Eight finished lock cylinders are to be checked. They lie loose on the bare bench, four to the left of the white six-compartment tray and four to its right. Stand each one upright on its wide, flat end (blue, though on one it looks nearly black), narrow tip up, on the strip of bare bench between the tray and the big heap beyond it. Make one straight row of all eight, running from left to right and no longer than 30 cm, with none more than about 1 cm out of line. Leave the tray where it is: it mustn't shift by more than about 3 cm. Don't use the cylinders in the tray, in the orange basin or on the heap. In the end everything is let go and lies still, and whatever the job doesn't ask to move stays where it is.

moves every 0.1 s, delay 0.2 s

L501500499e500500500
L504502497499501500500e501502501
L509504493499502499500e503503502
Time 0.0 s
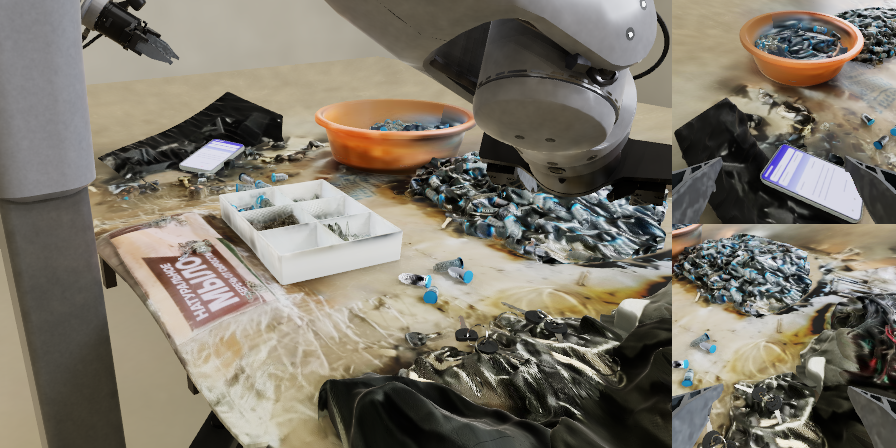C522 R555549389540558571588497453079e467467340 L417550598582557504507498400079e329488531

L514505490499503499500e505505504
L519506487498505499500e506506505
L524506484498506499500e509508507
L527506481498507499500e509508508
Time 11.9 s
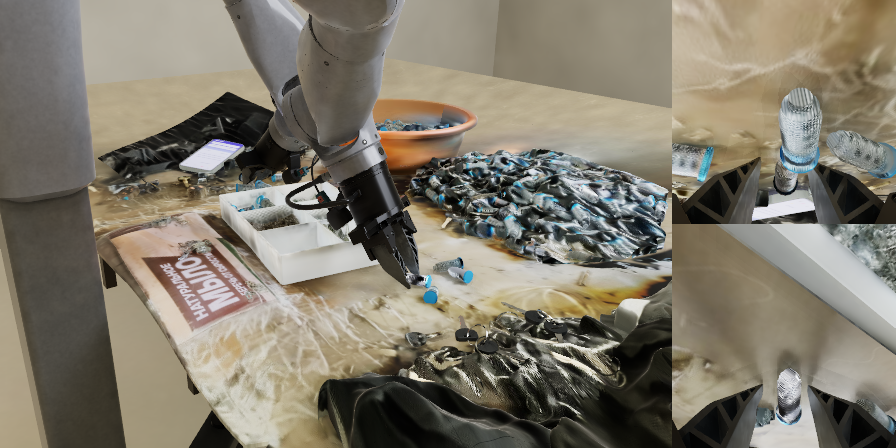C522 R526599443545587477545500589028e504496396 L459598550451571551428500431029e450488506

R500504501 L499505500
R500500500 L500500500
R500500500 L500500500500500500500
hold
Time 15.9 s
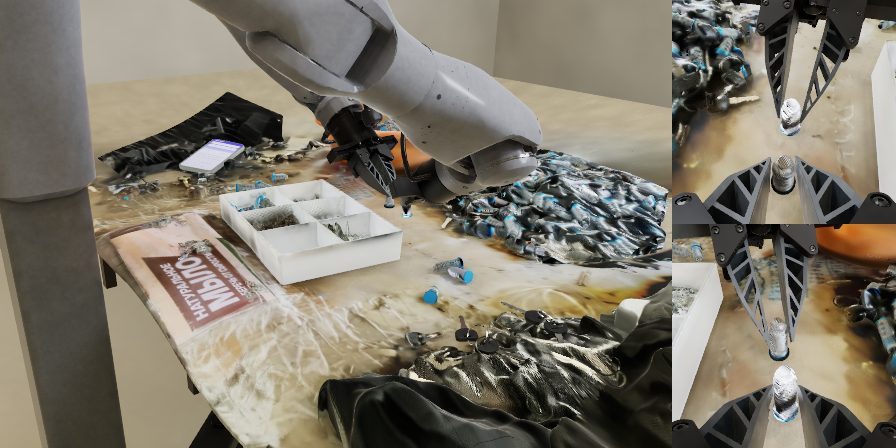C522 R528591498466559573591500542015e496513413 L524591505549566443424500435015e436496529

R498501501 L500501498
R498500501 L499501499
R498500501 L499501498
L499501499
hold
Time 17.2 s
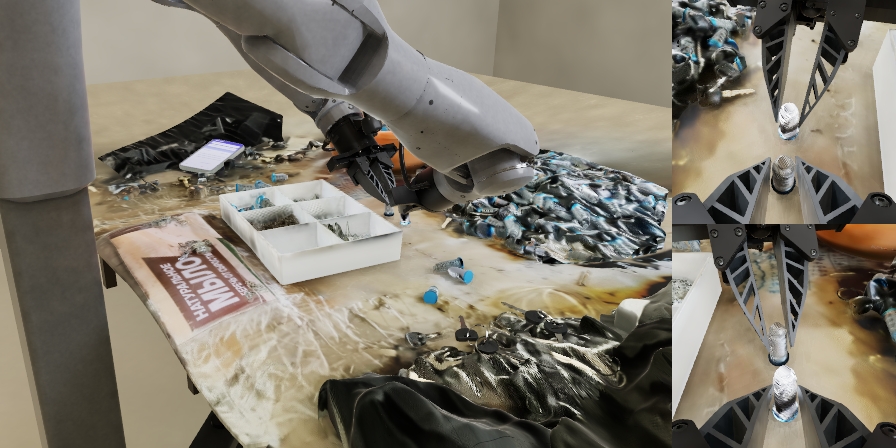C522 R528594498466559573591500542015e494515417 L523595504548566442423500436016e436500526

R499500501500499499513 L501500500500500500513
R500499501500500499507 L501500500500500500508
hold
R500502498
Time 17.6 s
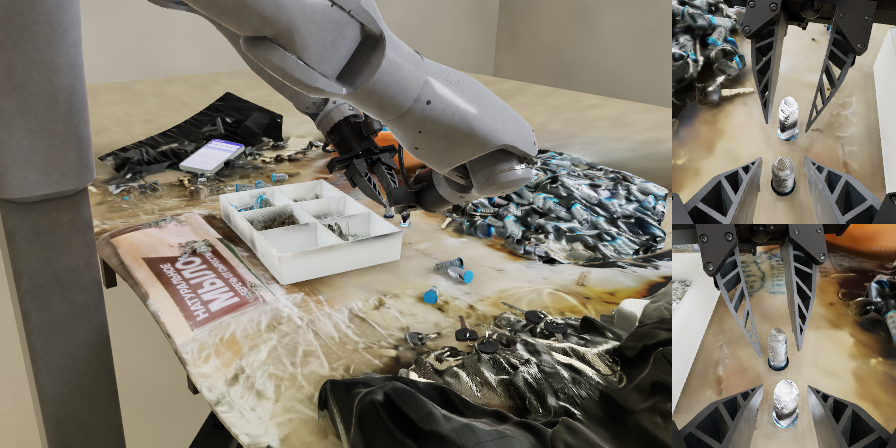C522 R527594499466558574591500542027e494515418 L524595504548566442423500436028e436501526

hold
hold
hold
hold
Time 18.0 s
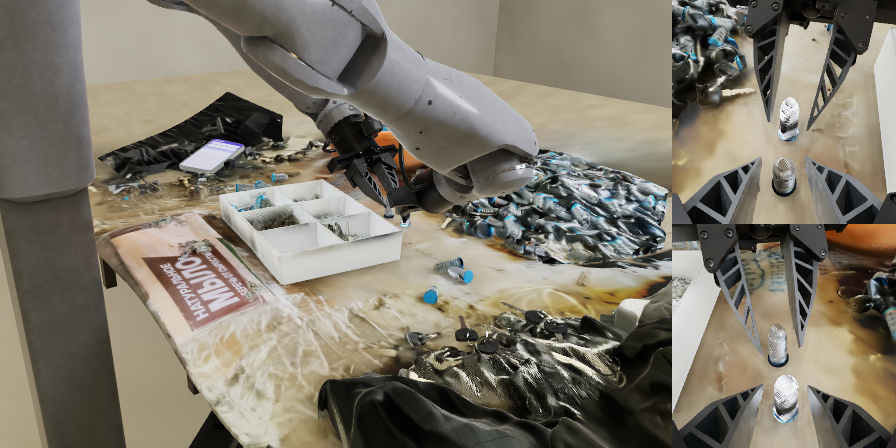C522 R527594498466559573591500542027e494515417 L524595504548566442423500436028e436501525

hold
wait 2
R502496497 L497495503
R503492494 L495489506
R506486485498499499500 L488478518502499501500
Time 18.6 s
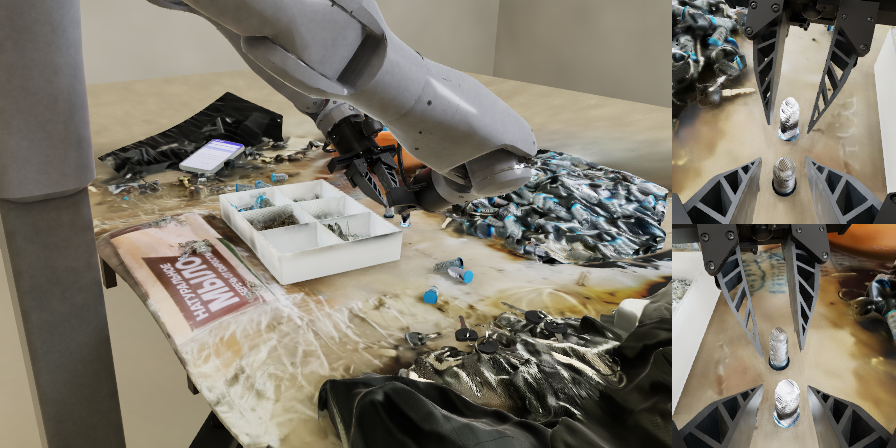C522 R527593498466559573591500542027e495514414 L523594504548565442423499436028e435497529

R509481478496499498500 L481471527504499503500
R512481472489498494500 L475471534511499508500
R512483469484497491500 L472476535516498513500
R512484467478495487500 L468479532521498518500
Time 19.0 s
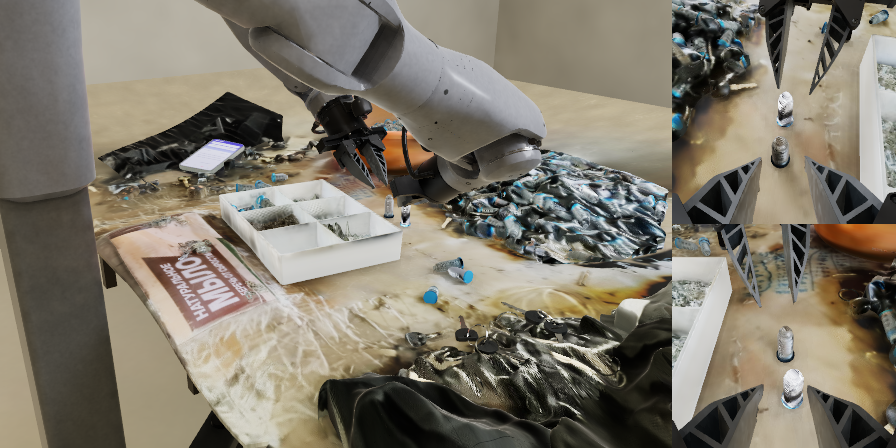C522 R529589491467566567590501544027e498510405 L516586513545573448425499434028e433484535

R514486464472495484500 L465483533524497520500
R513486466471494482500 L464486528525498522500e505458490
R512487467471493481500 L463490525526498523500e510470483
R511491468470493481500 L463493520525498524500
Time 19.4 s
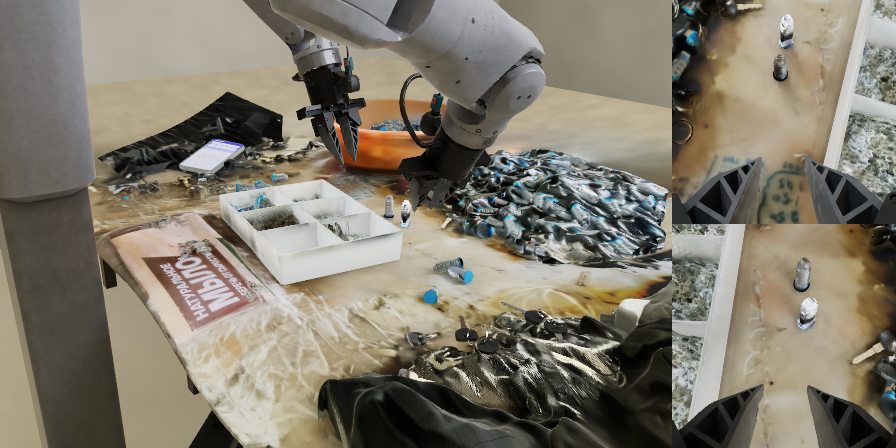C522 R534585473483594528586501550027e503498398 L499580527517597482429499429028e435465534

R511492469470493480500 L461496519525498524500
R510495471471492480500 L459501517525497524500
R509497471472492480500 L458504516524497525500
R509502470475493481500 L459513511519498521500
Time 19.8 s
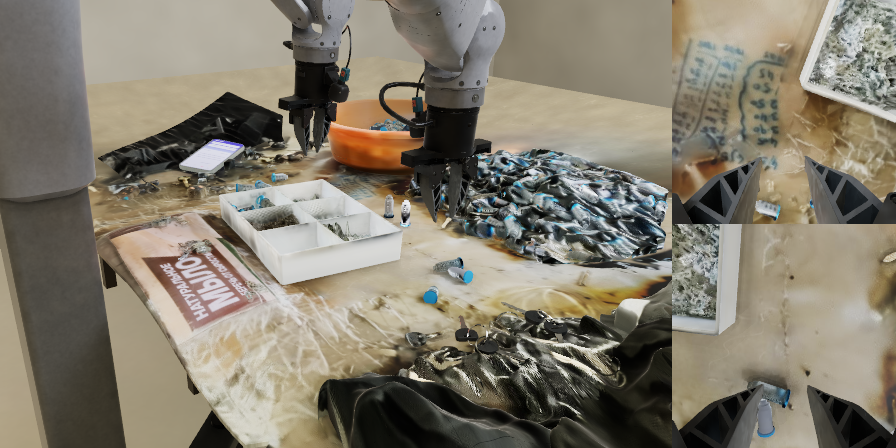C522 R539584460507599489582500557027e506491401 L484579534486598513433500426028e441461526

R507506471478493483500 L462519509516499517500
R505511479487496490500e500496517 L473522505508500510500
R502514489495498497500e499500510 L486522502502501503500e507515489
R504506495 L494512503e504506492
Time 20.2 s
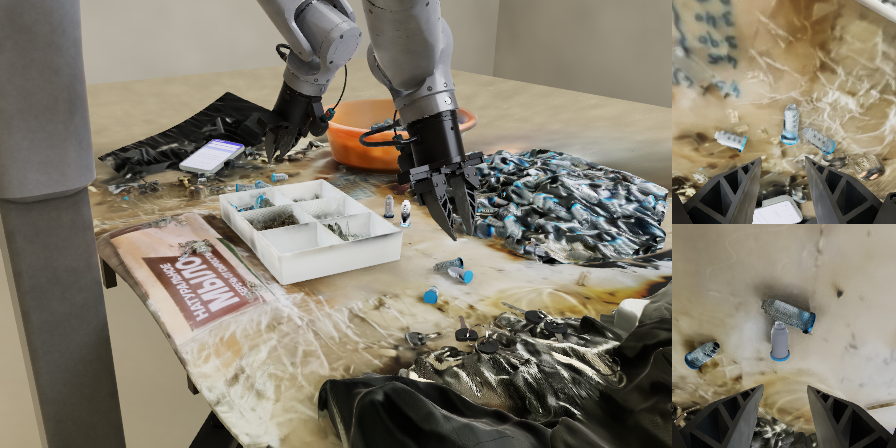C522 R542587447531587462578500563027e507488408 L469587537462587531435499424028e447467516

R501502499 L497503504
L500500503
L500500502
hold
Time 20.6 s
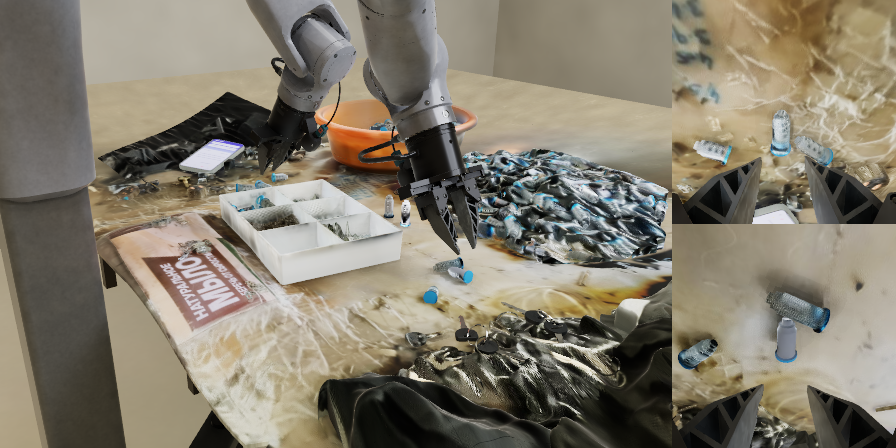C522 R543589446532587461578500563027e506489410 L468589538462587532435500424028e449471514

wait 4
R499507500 L500507501
R499514501500501500500 L501514501501501500500
R498518500 L500517500
R498517501 L500517499
R498514500 L500514500
R499511500 L499512499e503509492
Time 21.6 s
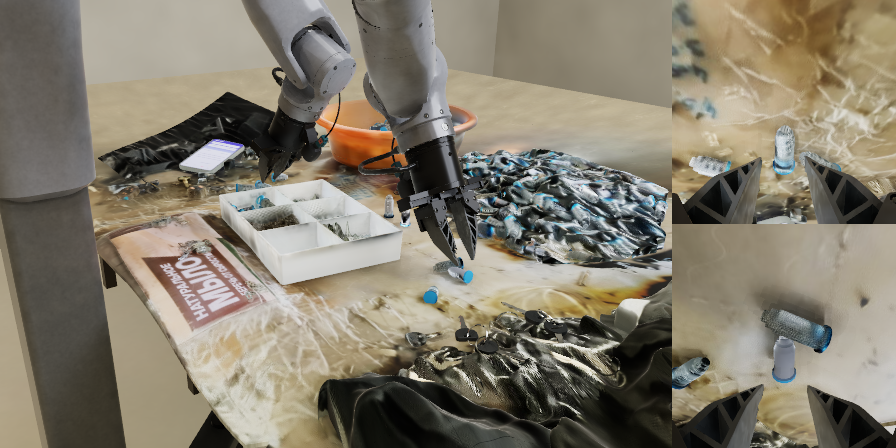C522 R543594447531587461578500563027e505492412 L469594538462587533434500425028e449475513

R499508500 L500508500e503505491
R499506500 L500504502
R499503501500500500472 L500502500500500500473
R500501501500501500472 L500501499500500500473
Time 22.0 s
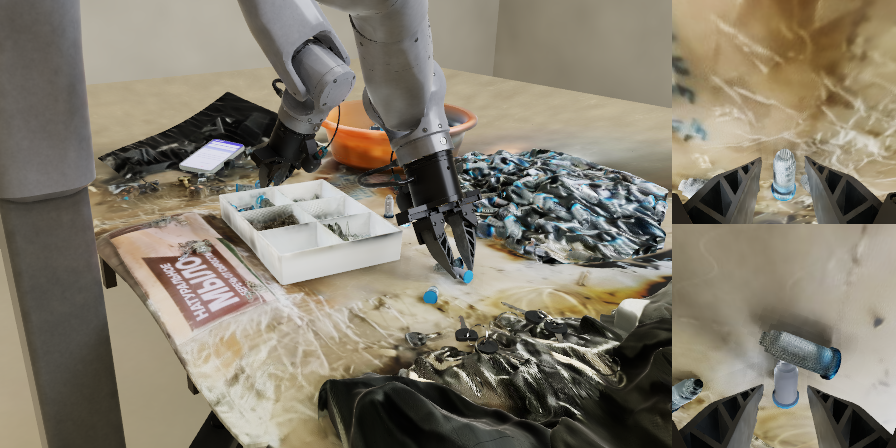C522 R543598446531587461578500563027e505494413 L468598538462586533434500425028e450478511

R500500501500500500484 L501500500500500500485
R500500500500500500484 L500500500500500500486
R500500500500500500484 L500500500500500500486
L500500500500500500486
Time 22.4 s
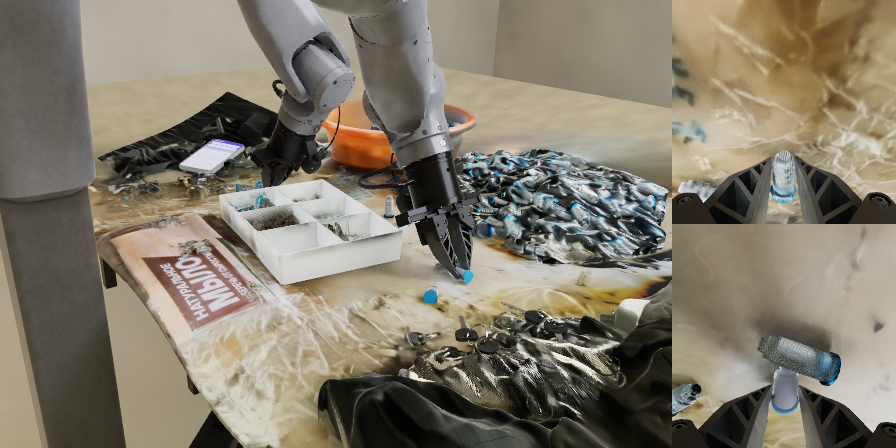C522 R543598447531587461578500562016e505494413 L468598538462586533434500425015e450478511

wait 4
R499491502500500500506 L503490499499500500506
R499482503 L507481499
R499473515508502505500 L526473498494501491500
R497470526515504510500 L539471494487502484500
R497474531522506515500 L544473493481502479500
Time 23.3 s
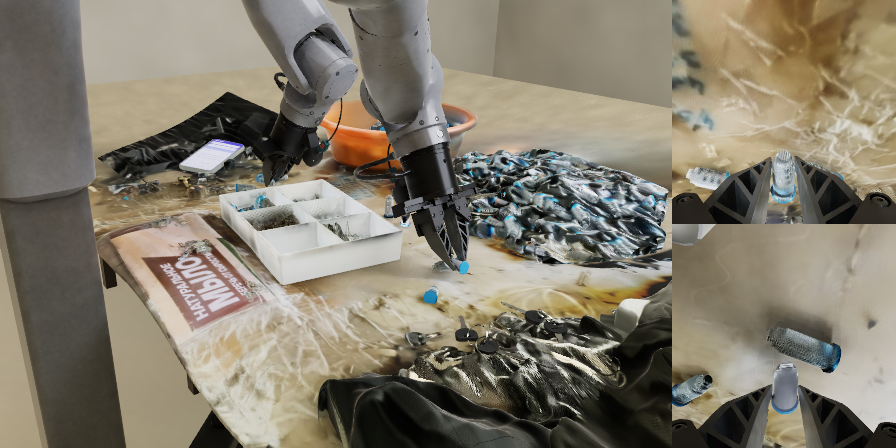C522 R540591451525591467579501562016e506491410 L474592536469591527433499426015e448471514

R496482531525506517500 L544480491478502476500
R497490528527507518500 L541486488476502475500
R496494527528507518500 L540489486475502474500
R497498526528508517500 L537493484475502475500
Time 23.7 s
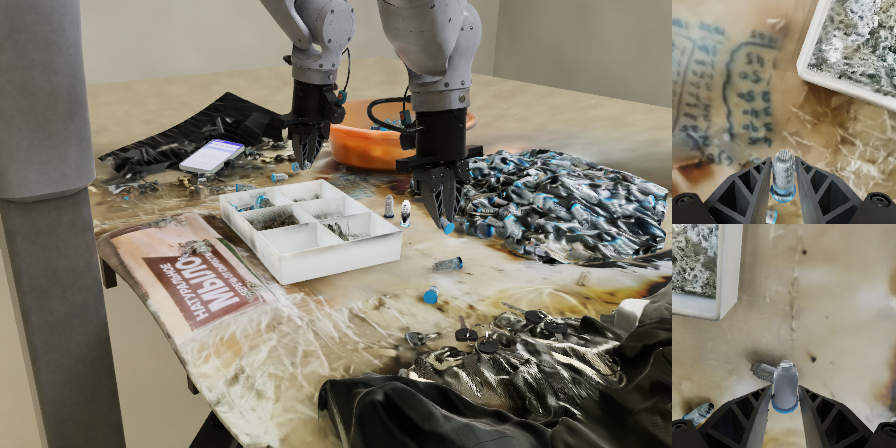C522 R537585465502600497582500557016e506490403 L490585532499600500429499429015e442463524

R496500526528508517500 L535495482474502476500
R495504526528507517500 L534500479474502476500e478538529
R495507526528507516500 L534502480474502476500e482550521
R494511526525507514500 L529506478476501480500
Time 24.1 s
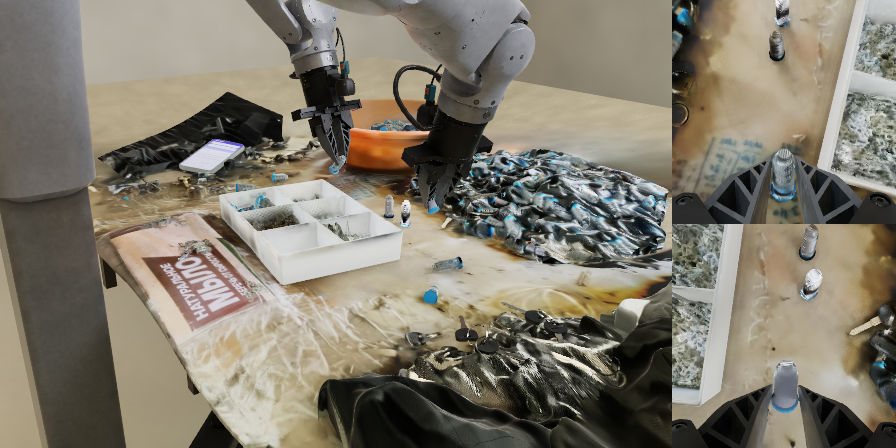C522 R534583478479590539587499550016e504497398 L506583523533587464425501434015e434470535

R492514526522506513500 L526510479480501483500
R493519522515503509500 L521515480486501489500
R494523518508502505500 L517519482491500493500
R495518514503501502500 L512516487496499496500
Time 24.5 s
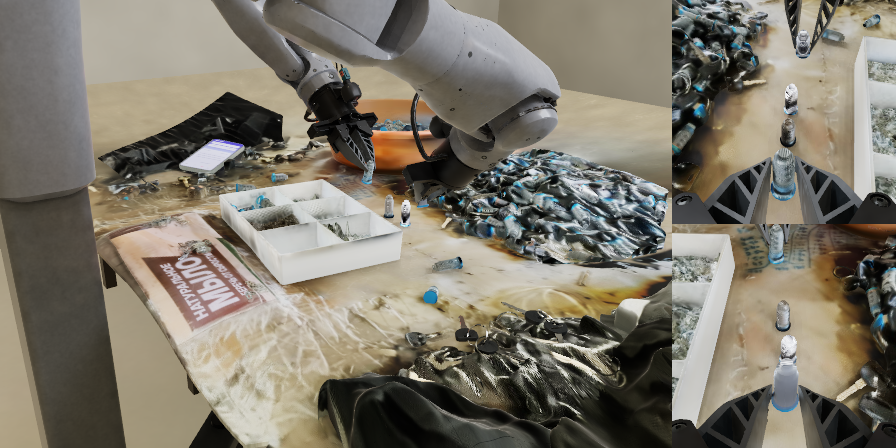C522 R533588487469568566590499544016e500507402 L517585514550563440423500436015e431489536

R496514509 L507516492
R498507504 L504508497
R499503502 L502502499
R500500500
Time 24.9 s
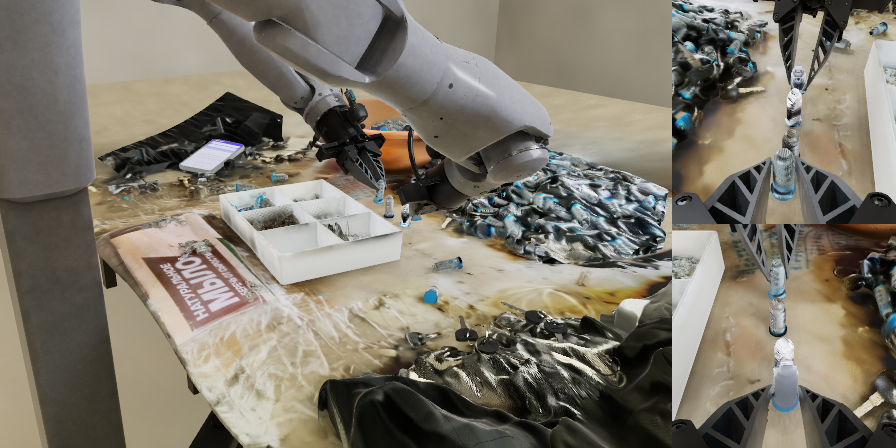C522 R531593491468566568590500543016e497511409 L520591510552559438424500435015e433499531

L501499501
hold
R502500498
R502500499
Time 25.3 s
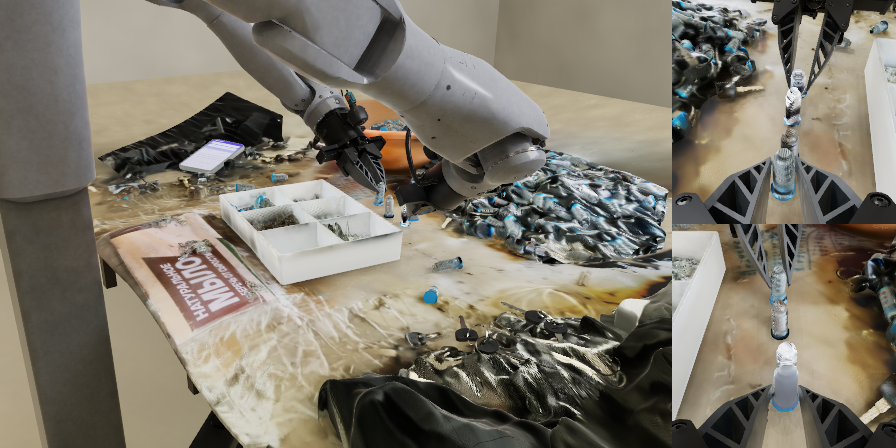C522 R531593492468566568590500543016e497511410 L520591511552559438424500435015e433500530

hold
hold
hold
hold
